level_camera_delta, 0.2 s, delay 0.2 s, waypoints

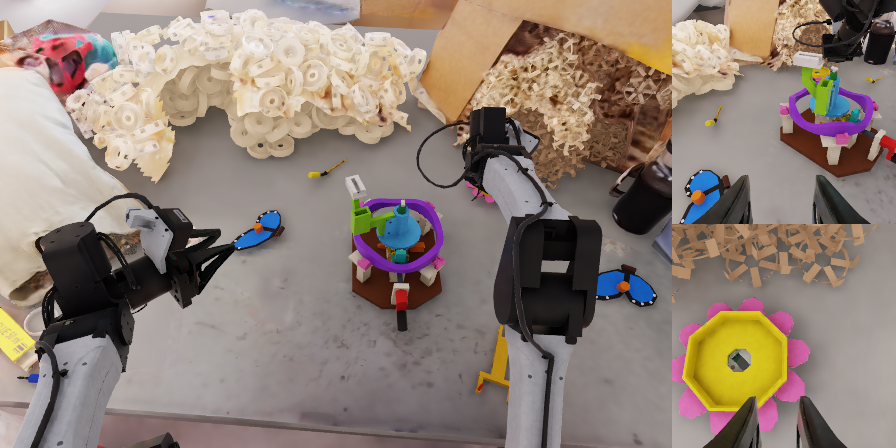R 336 667 642, 49 71 51, 73 0 -69, 21. L -169 528 386, 73 18 67, 68 0 -74, 33. Camera 752, 0 78 62, 100 0 0

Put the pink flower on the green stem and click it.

R514518509501501499499 L501500500500499500501
